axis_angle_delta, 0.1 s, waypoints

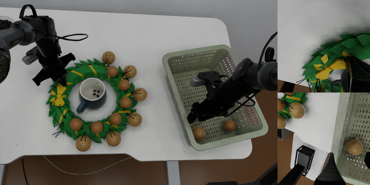R 245 -279 140, -9 27 -96, 28 -91 -29, 58. L 402 139 45, -19 -22 -96, 65 -76 5, 0. Camera 5 0 850, 41 -13 -90, -5 -99 12

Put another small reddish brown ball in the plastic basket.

right position: -0.2 14.6 0.9; rotation: -0.42 -0.33 0.84 14.2; gripper: 5.9
left position: -0.7 0.4 -1.1; rotation: 0.24 0.89 -0.40 1.1; gripper: 0.0
